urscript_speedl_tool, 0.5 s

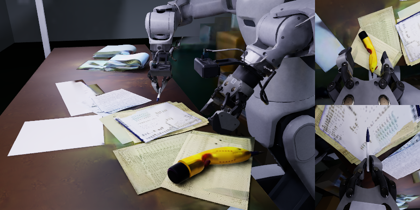R 8 350 921, -2 99 -17, -99 0 11, 6. L 125 281 548, -58 81 -9, -15 0 99, 79. Camera 433, 0 40 91, 100 0 0

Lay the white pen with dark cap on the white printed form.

speedl(in_tool([0.131, 0.007, 0.116, 0.00, 0.01, 0.00]), a=5) # right
rq_move(255) # right
speedl(in_tool([0.000, 0.000, 0.000, 0.00, 0.00, 0.00]), a=5) # left
rq_move(87) # left
